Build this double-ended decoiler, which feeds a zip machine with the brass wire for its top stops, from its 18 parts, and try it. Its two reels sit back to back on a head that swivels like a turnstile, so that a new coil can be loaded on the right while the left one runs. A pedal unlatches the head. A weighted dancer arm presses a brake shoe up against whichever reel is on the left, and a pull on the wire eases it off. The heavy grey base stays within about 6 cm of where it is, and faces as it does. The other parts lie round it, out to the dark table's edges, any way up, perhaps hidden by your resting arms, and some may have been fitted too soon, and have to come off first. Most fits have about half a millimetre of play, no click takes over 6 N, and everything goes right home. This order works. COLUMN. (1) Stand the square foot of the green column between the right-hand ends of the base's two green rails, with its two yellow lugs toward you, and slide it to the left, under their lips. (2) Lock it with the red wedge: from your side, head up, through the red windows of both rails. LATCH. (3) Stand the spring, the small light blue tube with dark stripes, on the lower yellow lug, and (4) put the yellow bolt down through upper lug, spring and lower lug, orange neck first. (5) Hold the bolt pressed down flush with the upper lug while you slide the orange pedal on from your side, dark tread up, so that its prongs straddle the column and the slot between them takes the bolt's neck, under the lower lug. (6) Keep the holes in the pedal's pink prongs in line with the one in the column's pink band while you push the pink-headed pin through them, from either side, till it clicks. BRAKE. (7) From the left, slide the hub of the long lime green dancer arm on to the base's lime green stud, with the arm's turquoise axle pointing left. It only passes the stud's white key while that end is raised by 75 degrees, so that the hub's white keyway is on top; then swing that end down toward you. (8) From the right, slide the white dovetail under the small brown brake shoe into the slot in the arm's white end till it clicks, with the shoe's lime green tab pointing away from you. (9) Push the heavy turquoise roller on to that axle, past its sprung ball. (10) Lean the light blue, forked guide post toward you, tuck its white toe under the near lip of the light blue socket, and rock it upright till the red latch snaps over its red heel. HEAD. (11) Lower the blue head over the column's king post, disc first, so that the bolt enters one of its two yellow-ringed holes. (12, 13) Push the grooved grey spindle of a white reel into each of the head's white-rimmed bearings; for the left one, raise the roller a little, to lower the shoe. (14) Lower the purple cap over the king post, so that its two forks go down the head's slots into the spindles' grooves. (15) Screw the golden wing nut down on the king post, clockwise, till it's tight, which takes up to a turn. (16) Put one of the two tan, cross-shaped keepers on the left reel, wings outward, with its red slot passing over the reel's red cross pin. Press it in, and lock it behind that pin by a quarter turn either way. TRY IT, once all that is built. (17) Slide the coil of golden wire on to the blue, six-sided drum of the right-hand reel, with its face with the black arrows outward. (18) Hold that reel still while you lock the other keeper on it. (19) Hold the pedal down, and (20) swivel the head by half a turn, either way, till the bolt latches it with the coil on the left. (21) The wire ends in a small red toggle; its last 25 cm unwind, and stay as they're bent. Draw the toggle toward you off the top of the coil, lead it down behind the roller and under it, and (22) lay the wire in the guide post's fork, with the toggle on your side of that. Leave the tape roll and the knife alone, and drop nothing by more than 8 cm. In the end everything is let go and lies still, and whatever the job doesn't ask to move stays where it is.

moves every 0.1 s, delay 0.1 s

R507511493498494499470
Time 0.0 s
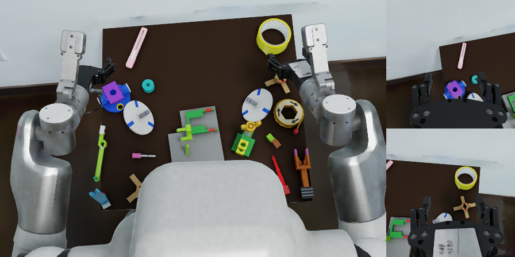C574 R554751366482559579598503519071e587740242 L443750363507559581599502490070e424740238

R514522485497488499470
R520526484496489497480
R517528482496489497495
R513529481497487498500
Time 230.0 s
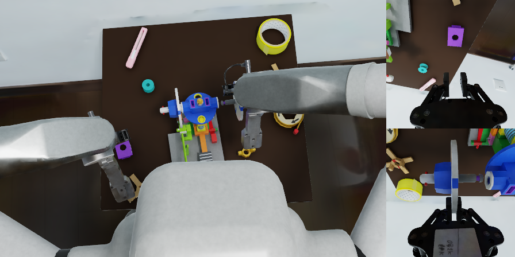C574 R528779357494593537401498487006e595673312 L453779322501597524406509467017e388674283

R499498502
R499498502
R500498502
R500498502
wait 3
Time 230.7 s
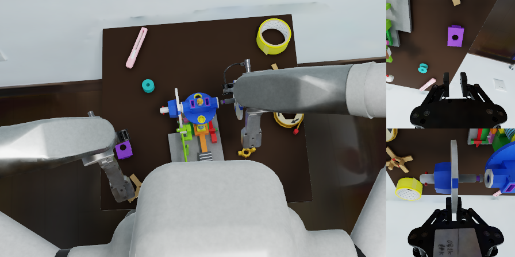C574 R528779357494592538401498487006e594673312 L453779322501597524406509467017e388674283

hold
R498499500500500499495
R497498499500500498495
R494499499
R494500499
R494500499
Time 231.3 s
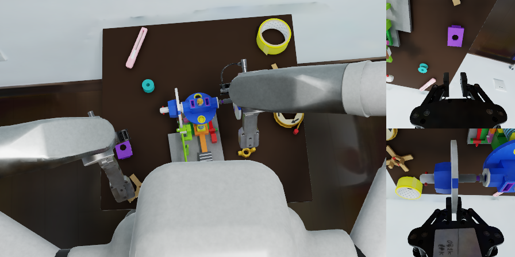C574 R526778357495592538401500487006e593673313 L453779322501597524406509467017e388674283

R494501498
R493502498
R492502498
R494501498
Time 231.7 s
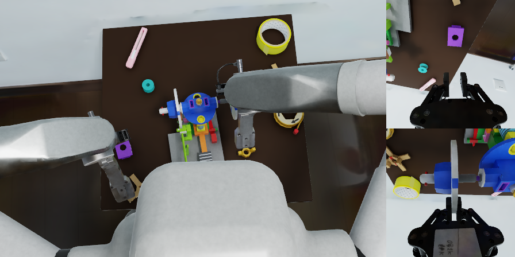C574 R524778357496592538401501487006e591673313 L453779322501597524406509467017e388674283

R494501499
R493501499
R493501498
R494501498
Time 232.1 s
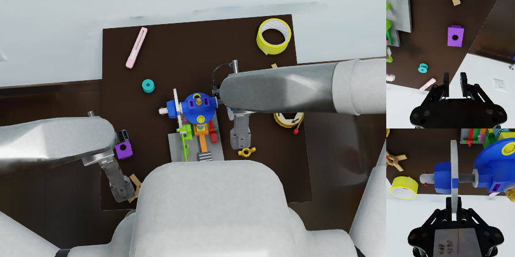C574 R521778357496592538401501487006e589674314 L453779322501597524406509467017e388674283

R493501499
R493501499
R493501499
R492501498
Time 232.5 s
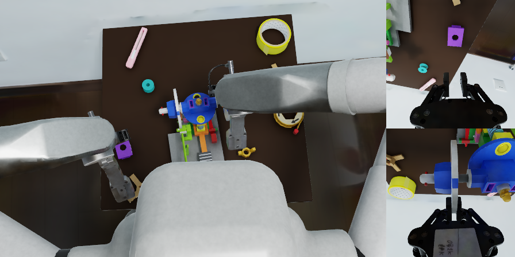C574 R519778356496592538401500487006e588674315 L453779322501597524406509467017e388674283

R494500499
R495500499
R495501499
R494501499
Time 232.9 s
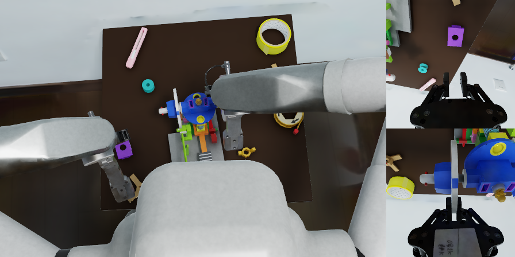C574 R518778356496592538401501487006e586675315 L453779322501597524406509467017e388674283

R494500498
R496500499
R497501499
R498501499
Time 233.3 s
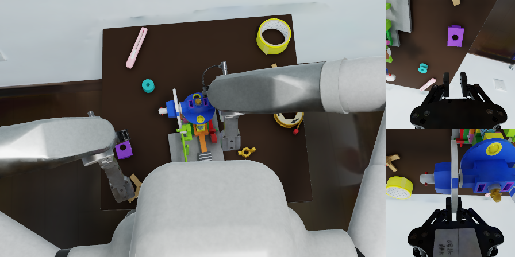C574 R516778356496592538401501487006e585675316 L453779322501597524406509467017e388674283

R498500499
R498500499
R498500499
R498500499
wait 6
R500501500500499499514 L504508512502503500532
R500501500500500499509 L508517524504506501532
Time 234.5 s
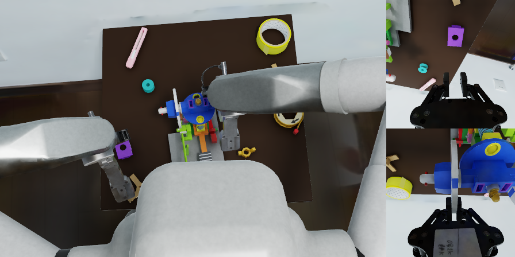C574 R516778356495592538401500487008e585675316 L453780324502597525406510468029e389674285

R501501500500500500506 L509521529505508501521
R503501500 L506515518503505501505
R503494497 L505515517502505502500
R502488494 L508519524504507502500
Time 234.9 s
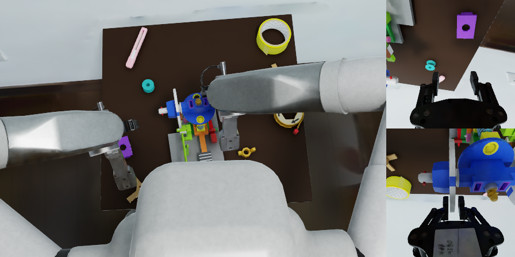C574 R516778355495592538401500487015e585675316 L456785333503595530403510476049e393677290

R501483495 L509522528505508502500e516516514
R500487498 L505516516503505501500e509513507
R506485496 L507514517503504501500
R513481491 L510517525505507502500
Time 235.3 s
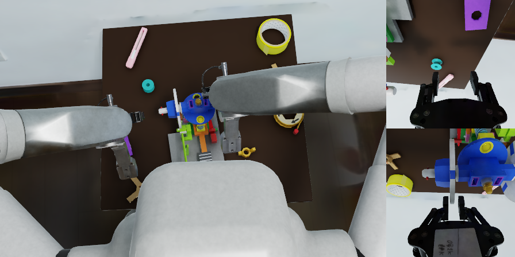C574 R517772353495593537401500486015e588671314 L459793343503593536401509486049e399682296

R516478490 L511521529505508502500
R511485494 L505516517503505502500
R517496495 L505515518503505502500
R526503492 L508519524504506503500
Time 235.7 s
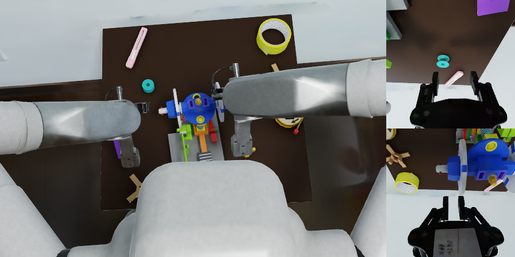C574 R522767350495592538401500486015e595668311 L462799353505591541400507496049e405686301

R532507490 L509522528505507503500
R521504493e513494491 L507515517503505502500e513514504
R521506493e512495490 L505515517503504503500
R526508493 L509518524505506502500
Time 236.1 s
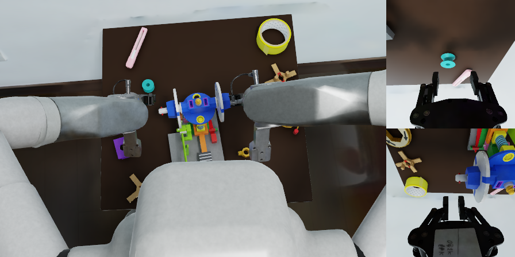C574 R531769347495592538401500486015e602667307 L464806361505589546400503504049e412691304

R532511490 L511521528506507503500
R521507493 L505516517503505503500
R522508493 L502507505
R527510492
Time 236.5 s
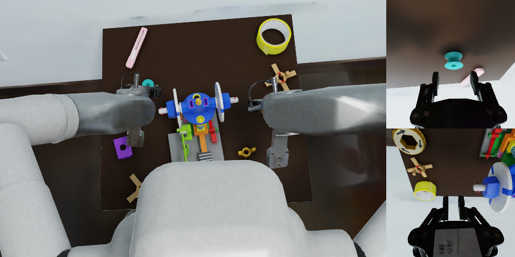C574 R541772344495592538401500486015e609667301 L467812370506586551401500512049e419696306

R531512489e523512475
R519507493e517513481
R515507493
R514505494
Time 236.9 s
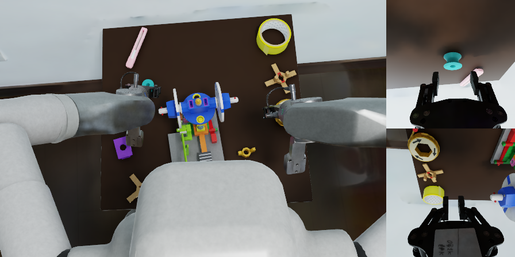C574 R551776342495592538401500486015e616670294 L467812370506586550401500512049e419696306

R515506493
R512505494e510508486
R510504496e509510486
R508503496
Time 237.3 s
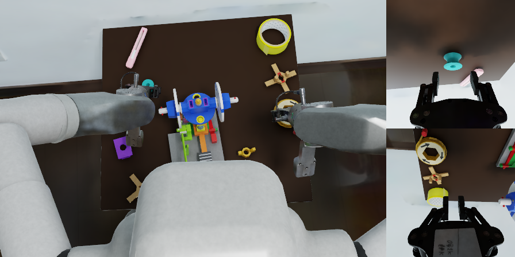C574 R556778340495592538401501486015e619672289 L467812370506586550401500512049e419696306

R507503497
R507503497
R508503496
R507503496
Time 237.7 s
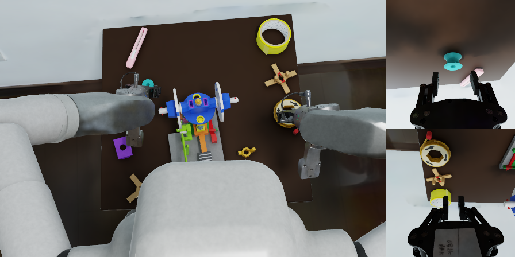C574 R559778340495592538401500487015e622673286 L467812370506586550401500512049e419696306

R503502498
Re502505497
Re502505497
hold
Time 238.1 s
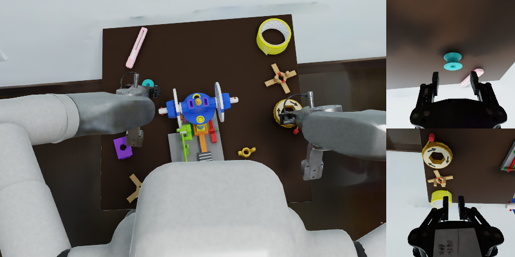C574 R560779339495592538401500486015e622674285 L467812370506586550401500512049e419696306

hold
hold
L501508505
L502514509
L502513507
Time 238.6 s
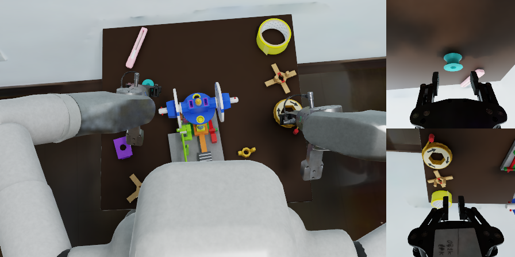C574 R560779339495592538401500487015e623674284 L467814371506586551401500512049e420697306

L501511505
L501509505499500499500
L501508504
L501506505
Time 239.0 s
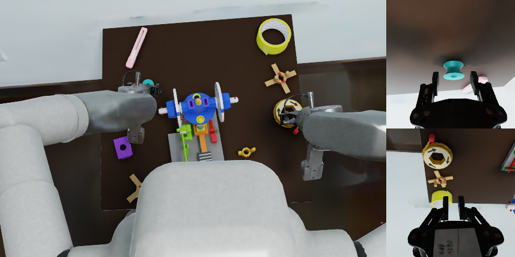C574 R560779339495592538401500487015e623674284 L467818374506586550401500513049e424701306

L502506503
L502506503
L502506503
L501505502
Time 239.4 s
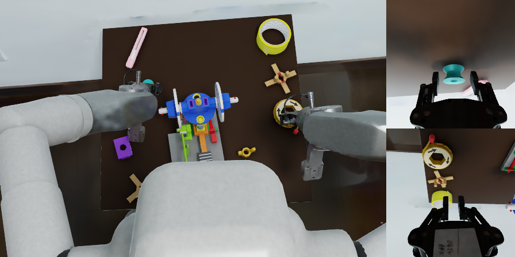C574 R560779339495592538401500487015e623674284 L468821375506586550401500513049e426703306

L501502501500500500470
L501501500500500500470
L501500500500500499481
L500500500500500499487
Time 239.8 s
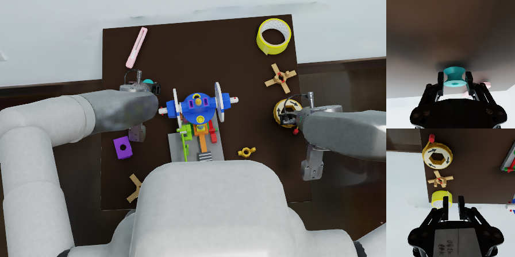C574 R560779339495592538401500487015e623674284 L468821376507586550401500513034e427703306

L500500500500500500487
L499500500500500500487
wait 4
L501492494500497495490
L502484487499494491490
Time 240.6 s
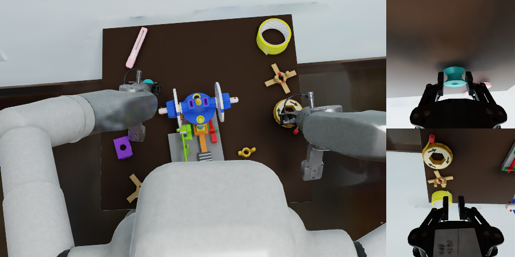C574 R560779339495592538401500487015e623674284 L468821374509586550401503512033e424703305

L502484483498492487490
L505488481498491485490
L504492478498490484490
L505493476497490484490
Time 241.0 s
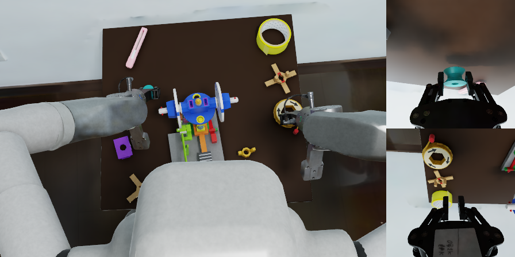C574 R560779339495592538401500487015e623674284 L470816367520584550403524499033e414701301

L503493476496491484490
L504492478496491484490
L502493478496491485490
L504493477495491484490
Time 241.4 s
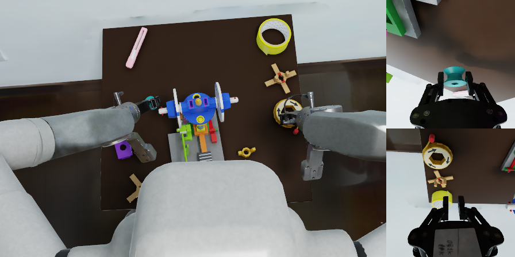C574 R560779339495592538401500487015e623674284 L471813359531581550411543486033e406701295

L503493476495491484490
L503492477495491485490
L503493477494492485490
L504492478494492484490
